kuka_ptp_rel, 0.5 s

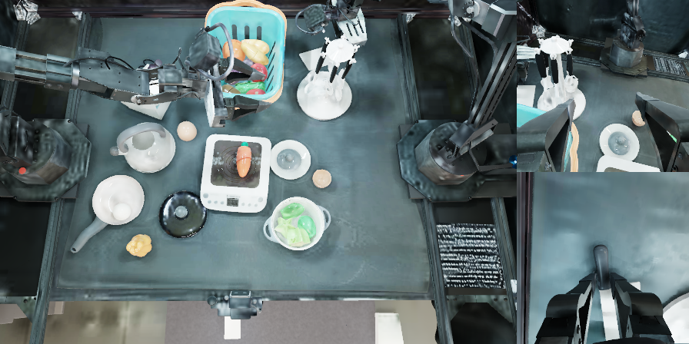R joints -59 18 18 2 52 -71, 334 -251 18, 2 2 -100, -97 -23 -2, 14. L joints 8 -2 35 0 -19 -11, 65 -40 231, 12 -97 -23, -97 -16 17, 65. Camera -297 -27 865, 30 -1 -95, 0 -100 1

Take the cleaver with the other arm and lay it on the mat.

R: PTP_REL {A1 0.06, A2 -1.52, A3 -1.06, A4 -0.04, A5 2.74, A6 0.13}
R: GRIP(0.0)
